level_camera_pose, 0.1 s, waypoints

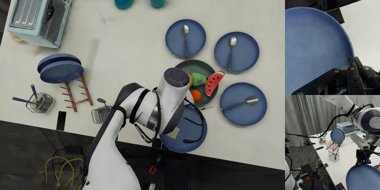R -32 763 -11, -16 93 -33, -89 1 46, 4. Camera 926, -15 98 12, 99 15 0
R492691247484593467411501546004

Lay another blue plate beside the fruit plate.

R504697242495588453409515538000
